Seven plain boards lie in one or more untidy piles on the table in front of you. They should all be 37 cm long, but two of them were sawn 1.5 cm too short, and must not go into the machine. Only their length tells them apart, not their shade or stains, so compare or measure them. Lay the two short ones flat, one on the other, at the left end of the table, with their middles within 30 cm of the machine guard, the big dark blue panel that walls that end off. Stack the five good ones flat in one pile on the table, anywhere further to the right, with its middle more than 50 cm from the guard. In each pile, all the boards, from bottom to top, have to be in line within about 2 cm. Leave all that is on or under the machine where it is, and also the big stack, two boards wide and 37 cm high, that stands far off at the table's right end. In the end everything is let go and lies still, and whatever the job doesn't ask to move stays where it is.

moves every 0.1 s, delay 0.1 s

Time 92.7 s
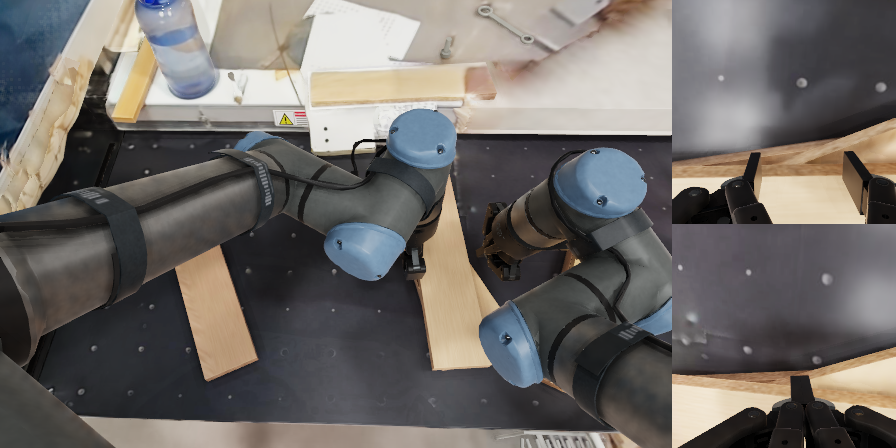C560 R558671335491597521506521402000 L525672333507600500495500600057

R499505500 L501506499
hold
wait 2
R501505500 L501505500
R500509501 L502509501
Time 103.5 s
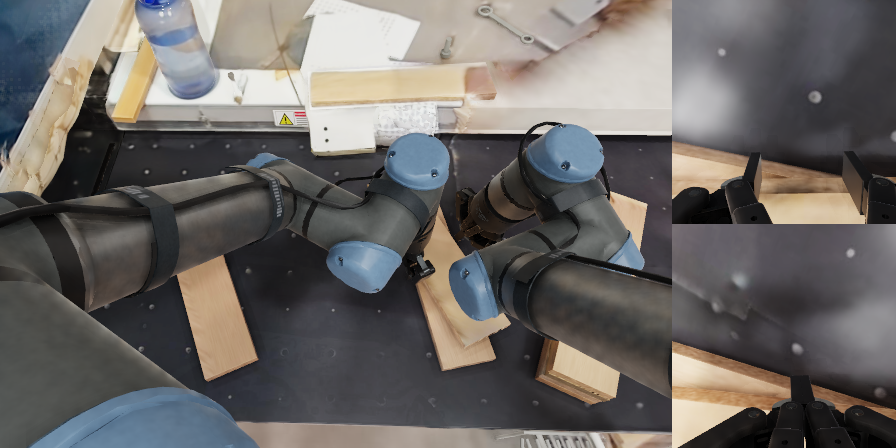C560 R552681348484597516541521411000 L524682335506600503457500591057

R493503498 L507499504
R494500498 L507496503
R496500499 L504499502
R496498498 L504496502
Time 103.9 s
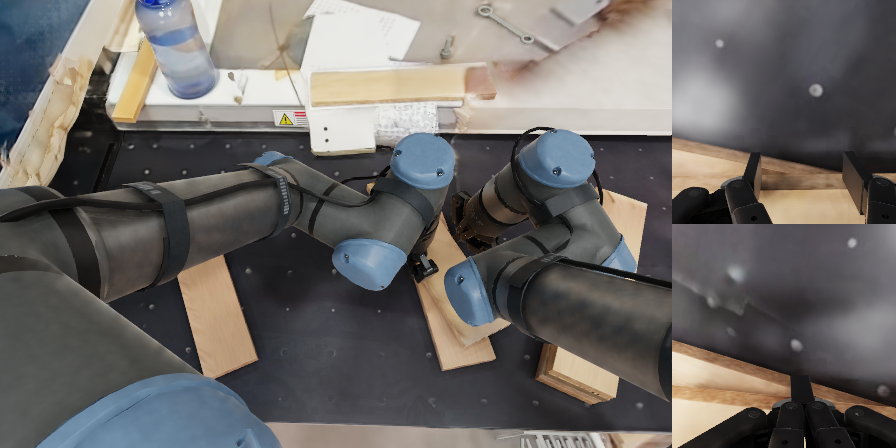C560 R551682348485598516541521411000 L525683336505600503457500590057

R496496499 L504494502
R496490499 L504488502
R496485499 L504482503
R496477500 L504474503
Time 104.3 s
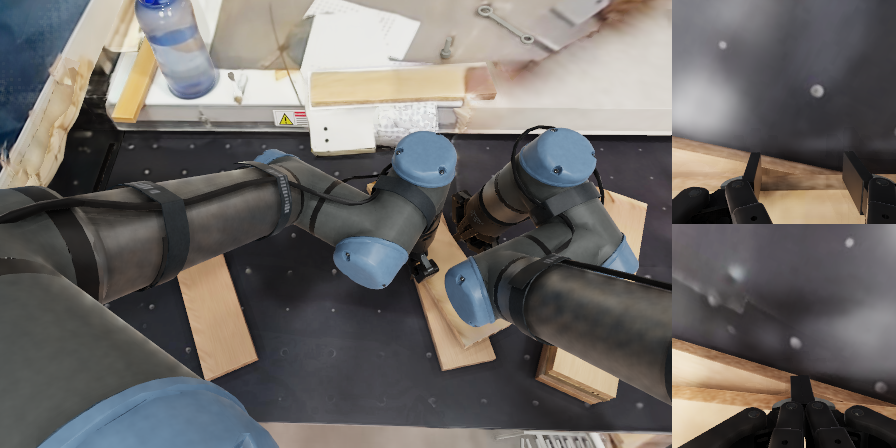C560 R551680348485598516541521411000 L525682336504600502457500590057

R495472500 L504469503
R495467500 L504463503
R496465500 L504462503
R496477500 L505473503
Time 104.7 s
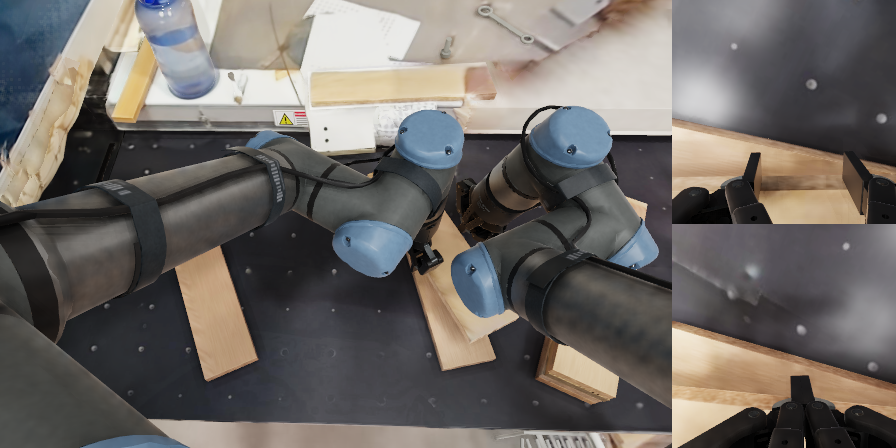C560 R551671348485598516541521411000 L525672336504600502457500590057

R496489500 L505486503
R496499500 L505495503
R496499500 L504495503
R496499500 L504495503
R496499500 L504495503
R496499500 L504495503
R496499500 L504495503
R496498500 L504495503
R496498500 L504495503
R496499500 L504495503
R496499500 L504495503
R489498499 L497495502
R482498498 L490495501
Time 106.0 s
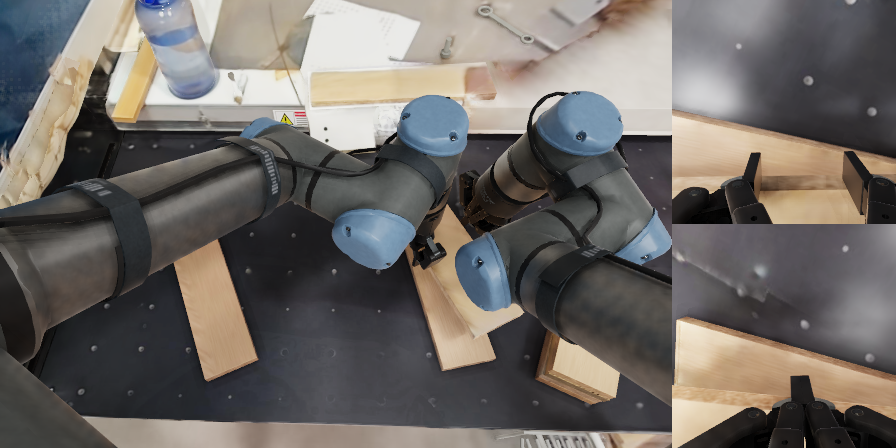C560 R551667348485598516541521411000 L525668336504600502457500590057

R472498497 L480496500
R468498497 L476496500
R460497497 L468495500
R455497496 L463495499
